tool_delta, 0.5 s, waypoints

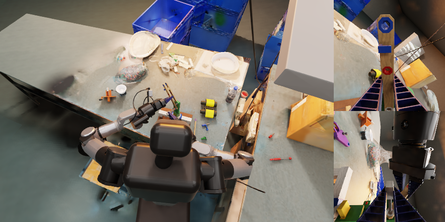R 25 1025 551, -63 0 78, 0 -100 0, 14. L 42 976 652, 78 1 63, 40 -79 -47, 20. Camera 1221, 1 87 49, 100 -1 0

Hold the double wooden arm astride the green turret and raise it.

R489500500500500500486 L500500500500500500480
